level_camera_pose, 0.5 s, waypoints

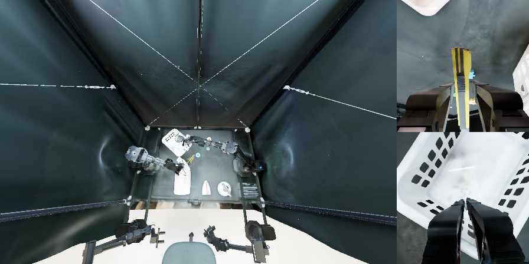R -137 1132 419, -55 83 7, 13 1 99, 2. L -68 1152 260, 41 82 40, -70 0 71, 20. Camera 1259, 1 89 45, 100 -2 0
R466783355445583507513501599002 L483788315541582540430500571020

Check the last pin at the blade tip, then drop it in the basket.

R463784359444582509515500599000 L483788315541582540430500571000
